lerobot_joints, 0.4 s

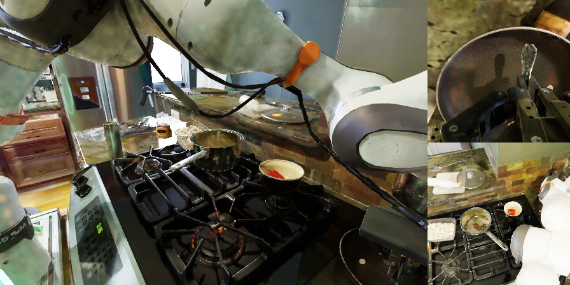R joints -32 46 -15 -77 24 125 -66, 573 -501 51, 16 5 -99, -18 98 2, 8. Camera 170 -539 394, 53 77 -36, 82 -57 -1
{"j1.pos": -32.2, "j2.pos": 45.5, "j3.pos": -15.4, "j4.pos": -76.9, "j5.pos": 24.1, "j6.pos": 125.4, "j7.pos": -66.2, "grip.pos": 9}

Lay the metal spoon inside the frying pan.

{"j1.pos": -32.3, "j2.pos": 47.5, "j3.pos": -14.9, "j4.pos": -77.2, "j5.pos": 24.9, "j6.pos": 128.8, "j7.pos": -65.3, "grip.pos": 0}
